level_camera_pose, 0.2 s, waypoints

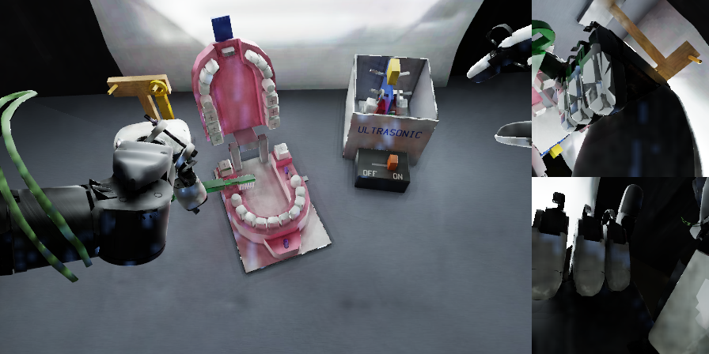R 235 250 274, -87 47 -14, 44 62 -65, 53, tips 38 111 71, 39 34 79, 25 72 4, 39 72 -9, 54 69 -26. L -135 424 285, 54 82 19, -33 0 94, 15, tips 32 -89 67, 31 -50 67, 17 -69 6, 32 -69 -7, 46 -70 -20. Camera 485, -4 81 59, 100 5 0
R559563319413547486544562435053t500500500i500500500m500500500r500500500l500500500 L466606321554582519467500594015t500500500i500500500m500500500r500500500l500500500

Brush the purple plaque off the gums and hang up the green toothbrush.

R559563319413547486544562435059 L475606327554582519467500594000
